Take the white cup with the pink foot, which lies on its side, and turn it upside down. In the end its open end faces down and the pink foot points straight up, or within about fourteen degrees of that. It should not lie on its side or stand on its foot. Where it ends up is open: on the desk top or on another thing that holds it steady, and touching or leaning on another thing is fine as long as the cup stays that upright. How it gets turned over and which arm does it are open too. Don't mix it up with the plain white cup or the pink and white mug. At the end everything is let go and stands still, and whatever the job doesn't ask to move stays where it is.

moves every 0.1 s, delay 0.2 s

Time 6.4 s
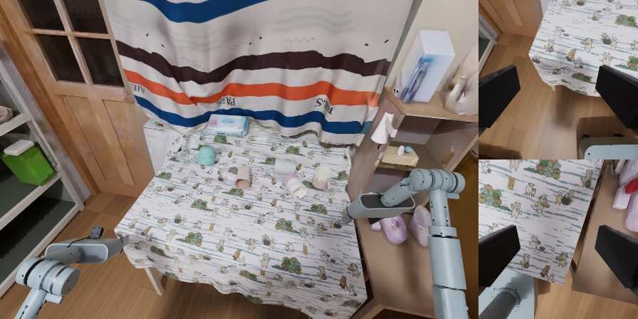C540 R609670372499595530600500505087e615643276 L399680356499575566600501501088e391656224 E500540

B519494511
B519494511
B519494511
B519494511
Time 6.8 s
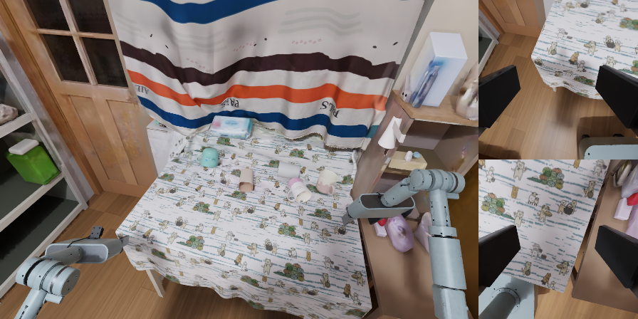C540 R609670372499595530600500505087e615643276 L399680356499575566600501501088e391656224 E500540

B519494511
B519494511
B519494511
B519494511
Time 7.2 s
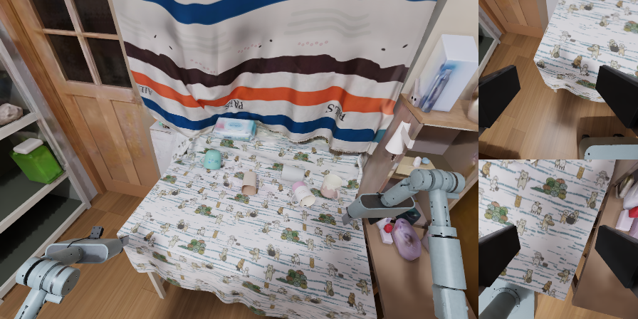C540 R609670372499595530600500505087e615643276 L399680356499575566600501501088e391656224 E500540

B518494511
B518494511
B519495511
B519495511
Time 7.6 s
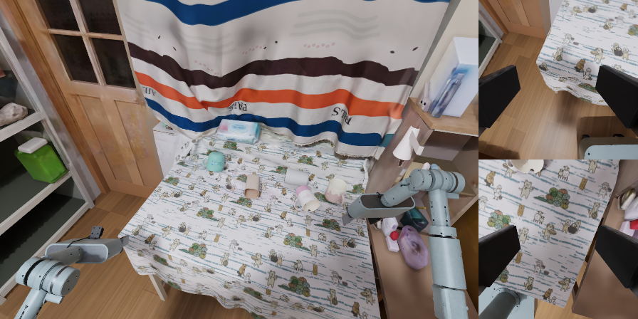C540 R609670372499595530600500505087e615643276 L399680356499575566600501501088e391656224 E500540

B519495511
B519495511
B519495511
B519496511
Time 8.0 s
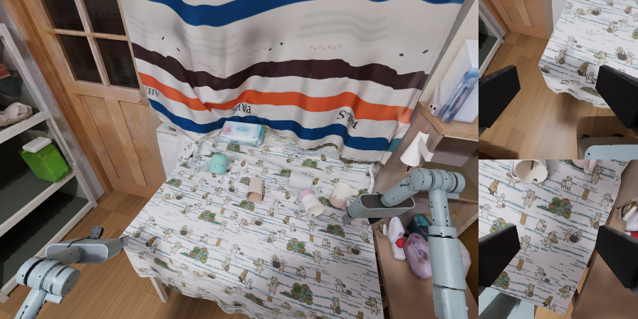C540 R609670372499595530600500505087e615643276 L399680356499575566600501501088e391656224 E500540

B519496511
B519496511
B520496511
B520496511
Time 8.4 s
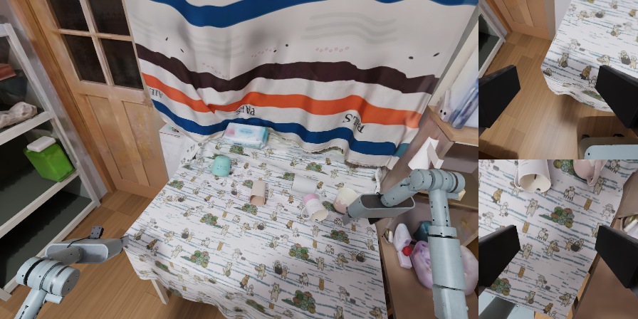C540 R609670372499595530600500505087e615643276 L399680356499575566600501501088e391656224 E500540

B520496511
B520496511
B520497511
B519497511
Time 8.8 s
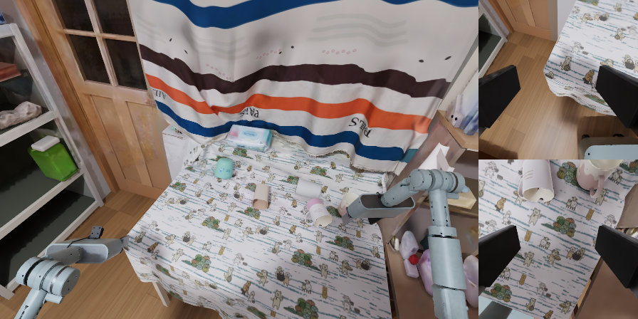C540 R609670372499595530600500505087e615643276 L399680356499575566600501501088e391656224 E500540

B519497511
B519496511
B519496511
B520496511
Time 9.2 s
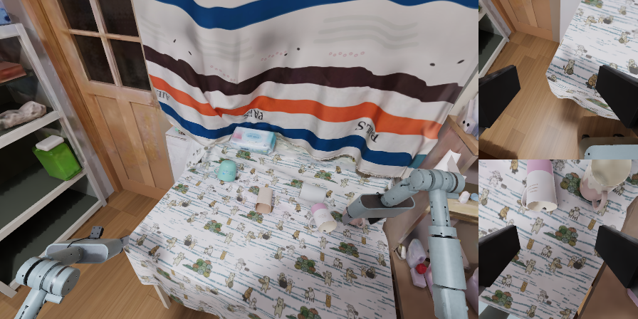C540 R609670372499595530600500505087e615643276 L399680356499575566600501501088e391656224 E500540

B520496511
B520497511
B520497511
B520497511
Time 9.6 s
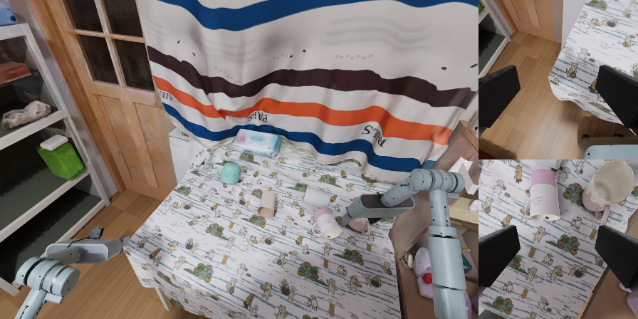C540 R609670372499595530600500505087e615643276 L399680356499575566600501501088e391656224 E500540

B520496511
B519496511
B519496511
B519496511
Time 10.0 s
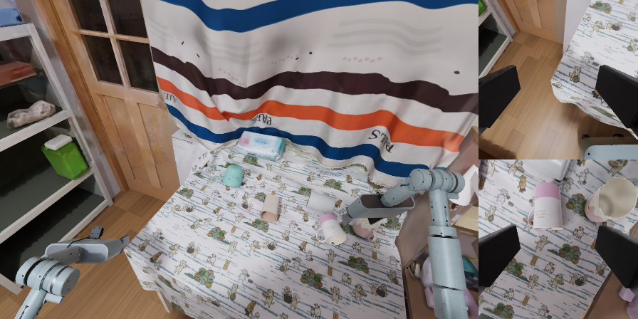C540 R609670372499595530600500505087e615643276 L399680356499575566600501501088e391656224 E500540

B519496511
B520496511
B520496511
B520496511
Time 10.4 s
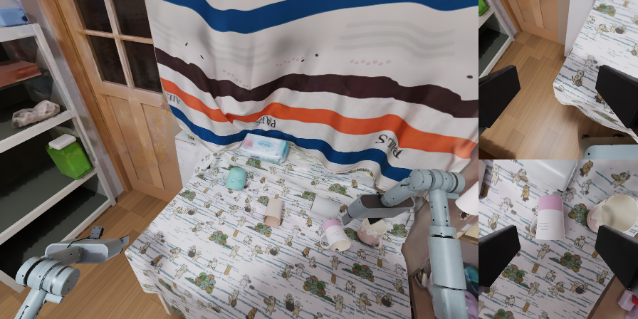C540 R609670372499595530600500505087e615643276 L399680356499575566600501501088e391656224 E500540

B520496511
B520497511
B520497511
B515498508
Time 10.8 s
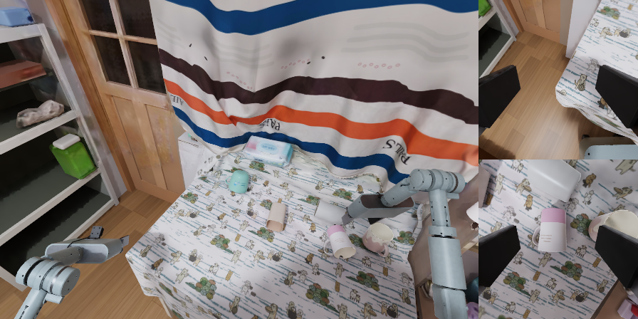C540 R609670372499595530600500505087e615643276 L399680356499575566600501501088e391656224 E500540

B510499505
B505500503
hold
hold
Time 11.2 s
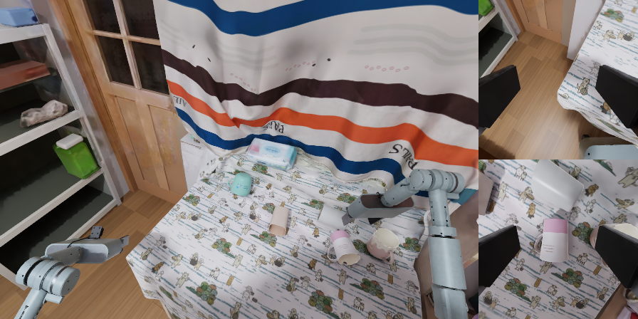C540 R609670372499595530600500505087e615643276 L399680356499575566600501501088e391656224 E500540

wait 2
R499508501495500499500
R498515503490501499500
R497528507484503500500
R496539509480504500500
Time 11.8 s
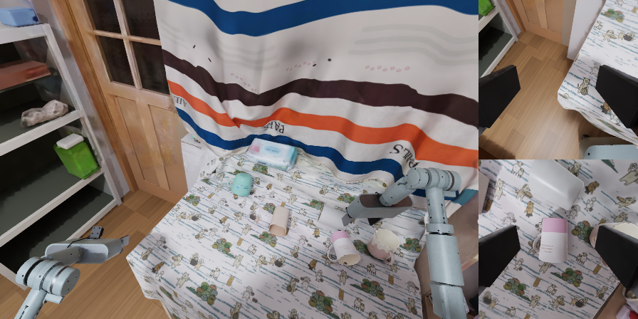C540 R609673373500597526600499505087e615642279 L399680356499575566600501501088e391656224 E500540

R496538508485502500500
R496535507492501500500
R498526503496501500500
R499516500
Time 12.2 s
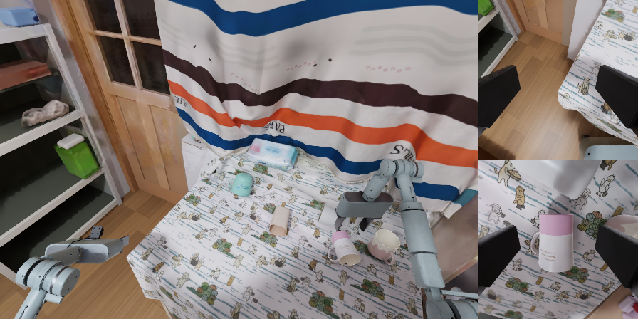C540 R608688376501600503600499501087e611635289 L399680356499575566600501501088e391656224 E500540

R500507500
R500502500
hold
hold
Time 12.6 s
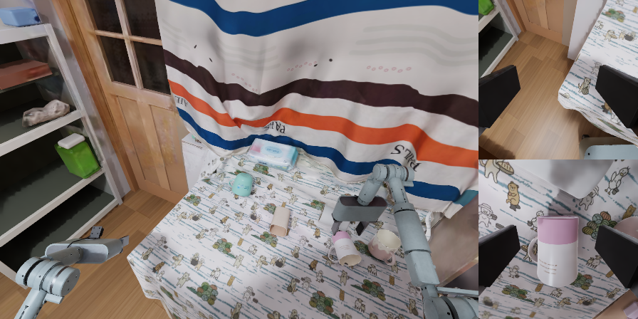C540 R608694376501600501600499500087e610635290 L399680356499575566600501501088e391656224 E500540

R499507500
R500513499
R500522498500500501500
R500529498
R499527498
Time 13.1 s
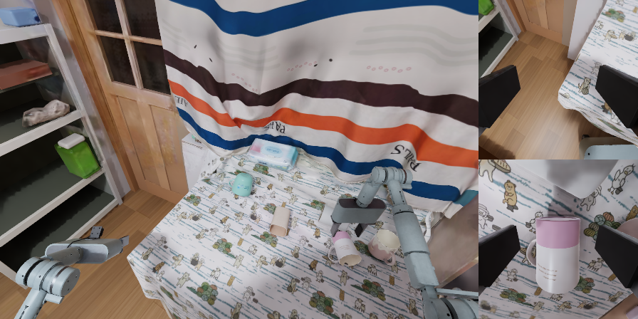C540 R608698376501600501600499500087e609635290 L399680356499575566600501501088e391656224 E500540

R499522499
R500514499
R500508499
R500504500501500500495
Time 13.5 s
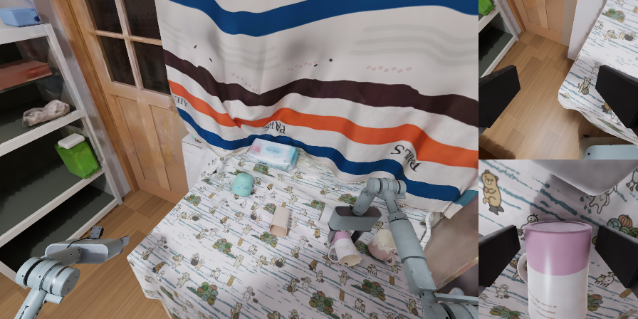C540 R608708376500600501600500500087e609637288 L399680356499575566600501501088e391656224 E500540

R500501500501500500495
R500500500500500500495
R500500500500500500495
R500500500500500500495
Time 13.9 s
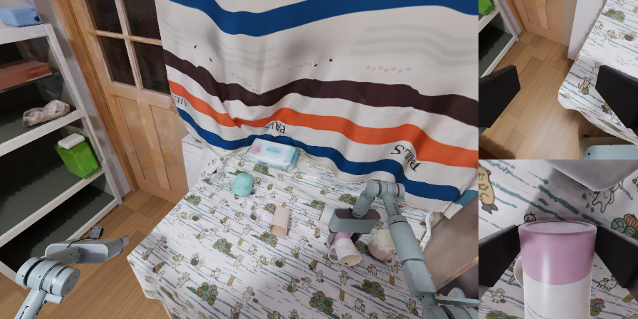C540 R608710375500600501600500500082e609637287 L399680356499575566600501501088e391656224 E500540

R500500500500500500495
R500500500500500500495
R500500500500500500495
R500500500500500500495
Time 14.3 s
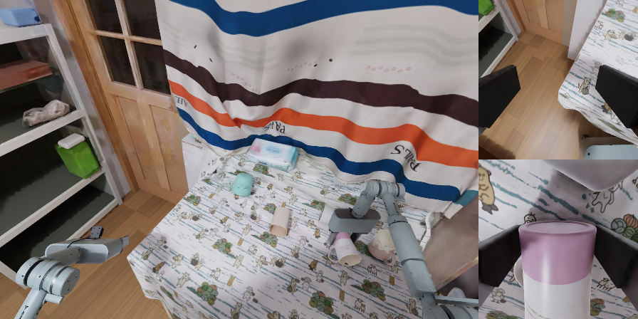C540 R608710375500600501600500500075e609637287 L399680356499575566600501501088e391656224 E500540

R500500500500500500495
R500500500500500500495
R500500500500500500495
R500500500500500500495
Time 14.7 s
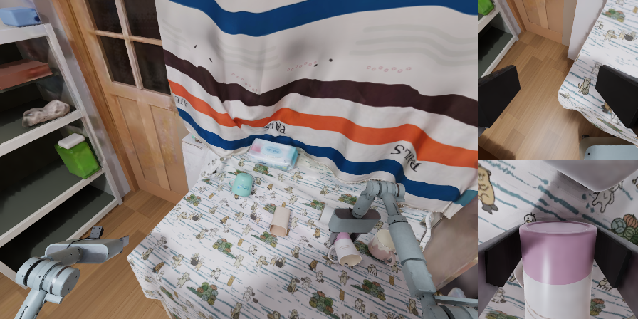C540 R608710375500600501600500500070e609637287 L399680356499575566600501501088e391656224 E500540

R500500500500500500507
hold
hold
hold
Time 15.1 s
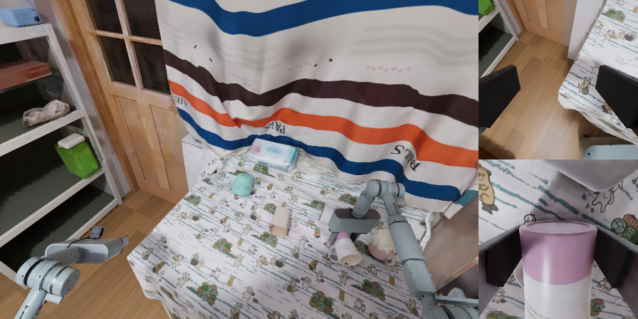C540 R608710375500600501600500500070e609637287 L399680356499575566600501501088e391656224 E500540

R500492500
R500485500
R499474499504500500500
R498466496507500499500
R497470488516500499500
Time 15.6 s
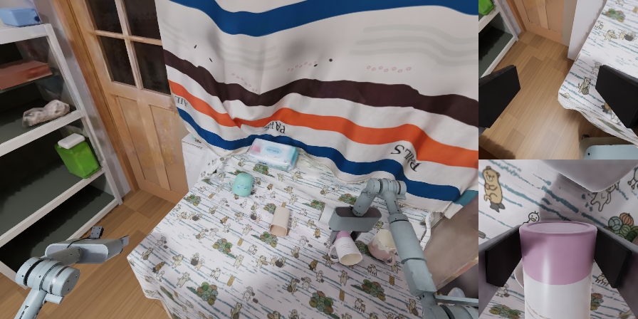C540 R607705375500600503600500501070e609638285 L399680356499575566600501501088e391656224 E500540

R495475482524499499500
R495484474527499499500
R494487473529499500500
R493492471528499500500
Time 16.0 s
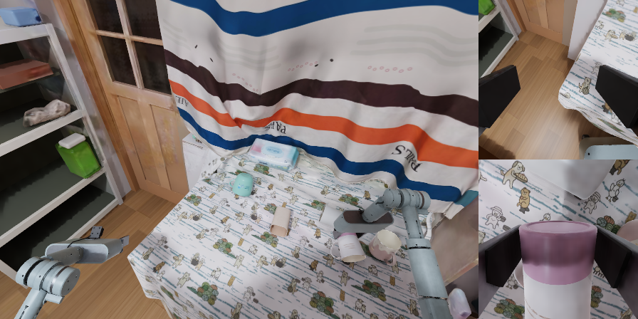C540 R605692371500595530600499501070e612648266 L399680356499575566600501501088e391656224 E500540

R494495471527499500500
R494499472525499500500
R495501474523500500500
R495502476520500500500
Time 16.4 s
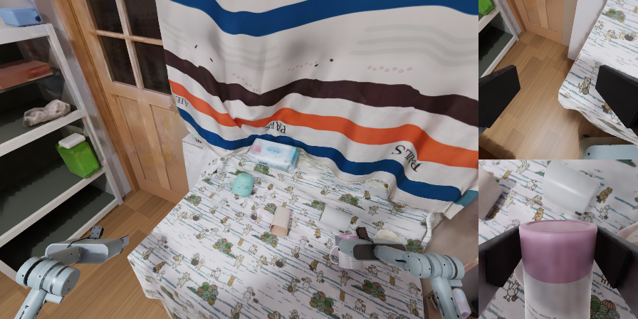C540 R602687362498573568600500503070e614655227 L399680356499575566600501501088e391656224 E500540

R495503477519499500500
R495504479519499500500
R496506480518499500500
R495506481519499500500
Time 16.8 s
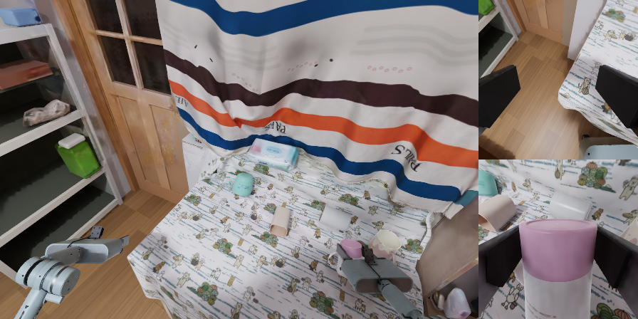C540 R601685355497546589600500503070e616650199 L399680356499575566600501501088e391656224 E500540

R495507482519499500500
R495509482518499500500
R496508484519499500500
R496509487516499500500
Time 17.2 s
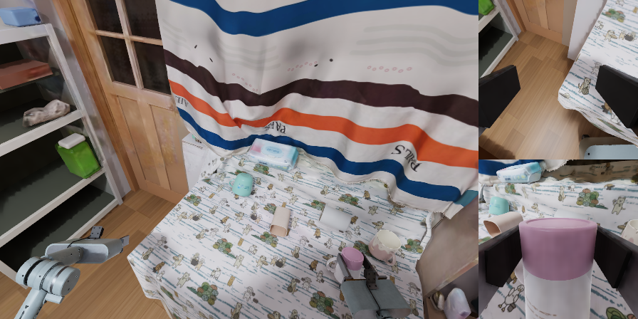C540 R599686347495517598600500505071e620645189 L399680356499575566600501501088e391656224 E500540

R497509490513500500500
R498506495508500501500
R498506499504500501500
R500502500
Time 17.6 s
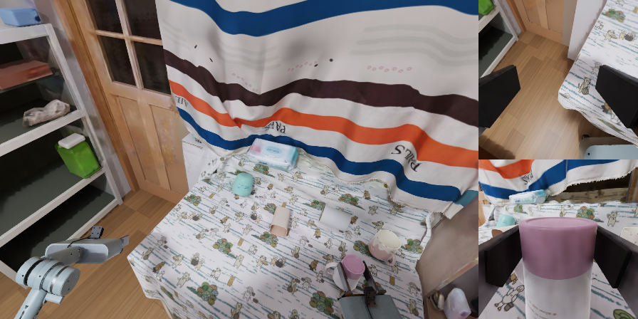C540 R598689342494495600600499505071e619646191 L399680356499575566600501501088e391656224 E500540

hold
hold
hold
hold
